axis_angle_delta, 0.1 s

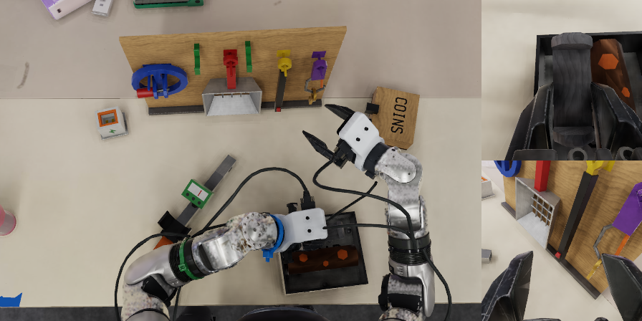R 386 -100 157, 65 71 -29, 76 -62 17, 55. L 211 -105 70, 10 -77 -63, -99 -11 -2, 28. Camera 72 33 959, 29 0 -96, 0 -100 0

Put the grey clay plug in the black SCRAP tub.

right position: 0.0 0.0 0.0; gripper: 5.6
left position: 0.0 0.0 -1.8; rotation: -0.29 -0.85 -0.44 0.6; gripper: 0.0
